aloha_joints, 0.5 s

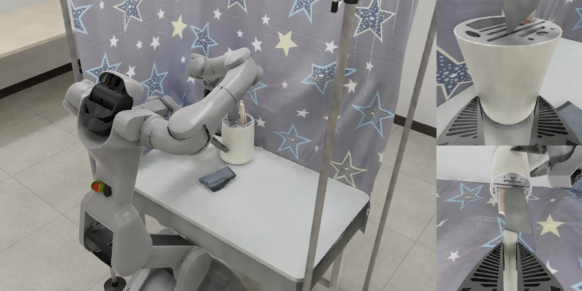R joints 44 -6 -119 -94 -33 -11 59, 693 120 400, 82 10 -56, -12 99 0, 25. L joints 44 29 19 -64 -7 22 -47, 693 175 81, 55 -56 -62, -71 -70 0, 112. Camera -765 -996 1345, 63 53 -56, 64 -77 0
[0.762, 0.503, 0.328, -1.110, -0.119, 0.386, -0.816, 0.94, 0.761, -0.100, -2.083, -1.649, -0.583, -0.200, 1.025, 0.20]

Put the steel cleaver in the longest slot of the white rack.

[0.762, 0.503, 0.328, -1.110, -0.119, 0.386, -0.816, 0.91, 0.753, -0.093, -2.097, -1.649, -0.588, -0.217, 1.017, 0.11]
